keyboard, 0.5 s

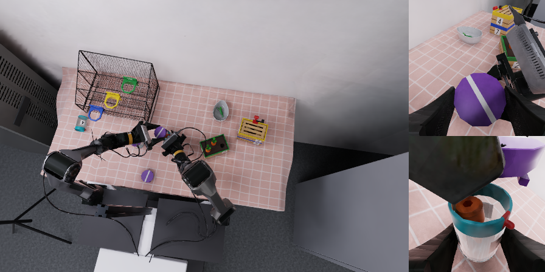R -167 1161 358, -40 46 79, 73 -36 58, 48. L -202 1082 349, 83 46 31, 38 -5 -93, 59. Camera 1212, 1 96 29, 100 -1 0

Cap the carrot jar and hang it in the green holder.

R> x45 L> d6 f6 w4 k3 e1 j3 x41
